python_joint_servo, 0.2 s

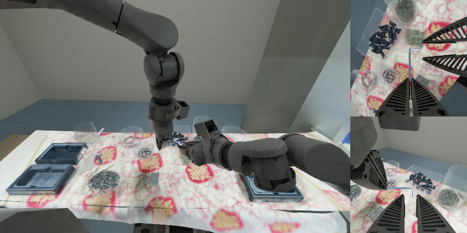R joints -79 -57 -27 -156 90 -46 -57, 180 -14 145, 70 42 -57, 51 -86 -1, 29. L joints -41 21 125 -109 -141 61 32, 180 80 141, 18 10 -98, -85 -49 -20, 3. Base. Camera -233 26 557, 84 -1 -54, -1 -100 0
right.servo_j([-1.372, -0.987, -0.473, -2.721, 1.572, -0.808, -1.001])
right.gripper.move(0.029)
left.servo_j([-0.709, 0.365, 2.179, -1.901, -2.453, 1.058, 0.562])
left.gripper.move(0.003)
base.move(0.000, 0.000, 0.000)

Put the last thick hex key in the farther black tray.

right.servo_j([-1.370, -0.987, -0.474, -2.721, 1.567, -0.808, -1.002])
right.gripper.move(0.031)
left.servo_j([-0.709, 0.365, 2.179, -1.901, -2.452, 1.058, 0.561])
left.gripper.move(0.000)
